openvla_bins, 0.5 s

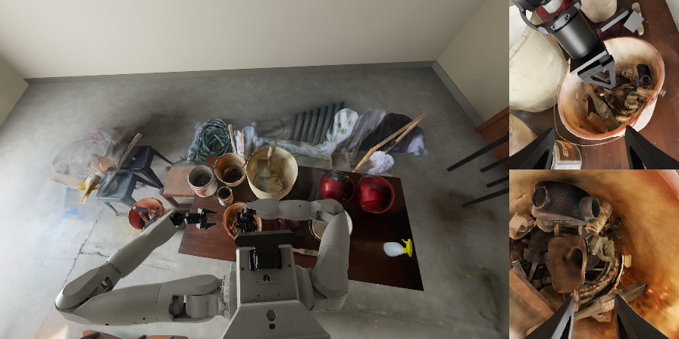R -78 335 1264, -22 59 78, -96 2 -29, 35. L -226 276 1140, 84 12 53, -10 99 -7, 60. Camera 1450, 0 -47 -88

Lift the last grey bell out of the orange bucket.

129 151 159 130 127 126 97 128 128 128 128 128 128 171
